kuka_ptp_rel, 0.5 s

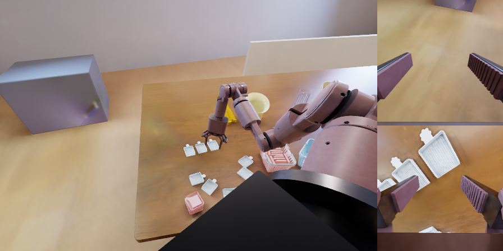R joints -75 67 123 -78 22 105 35, 492 -526 43, 4 4 -100, -81 -59 -6, 66. L joints -82 -99 95 -98 20 43 -25, 584 433 33, 75 -1 -67, -2 -100 -1, 81. Torso joints 135. Base. Head -37 41. Camera 48 -37 753, 60 -45 -66, -60 -80 0

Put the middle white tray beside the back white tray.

R: PTP_REL {A1 -6.72, A2 8.77, A3 11.51, A4 -13.61, A5 -3.10, A6 4.99, A7 26.45}
R: GRIP(67.0)
